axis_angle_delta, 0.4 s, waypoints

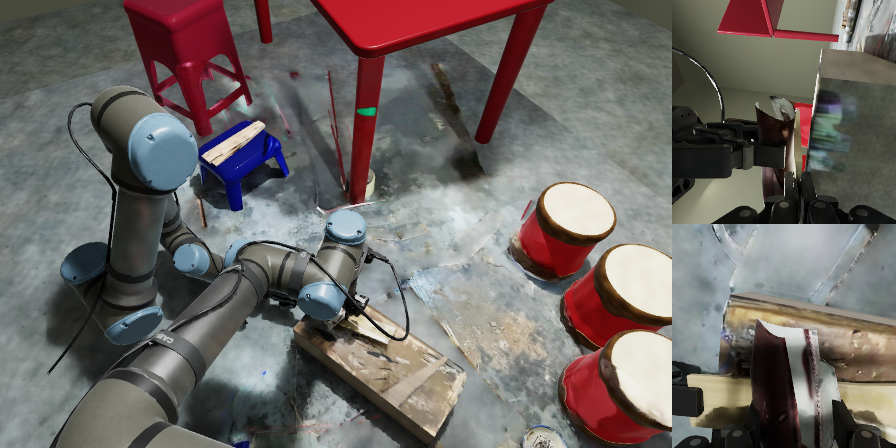R 464 -43 124, -6 -4 -100, 57 -82 0, 51. L 415 27 97, 57 -81 15, -2 -20 -98, 6. Camera 260 -400 1034, 29 51 -81, 87 -49 0

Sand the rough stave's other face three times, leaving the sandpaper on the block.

right position: 0.3 -0.4 0.0; rotation: -0.73 -0.57 -0.37 0.2; gripper: 1.1
left rotation: 0.52 -0.73 -0.43 0.1; gripper: 0.0
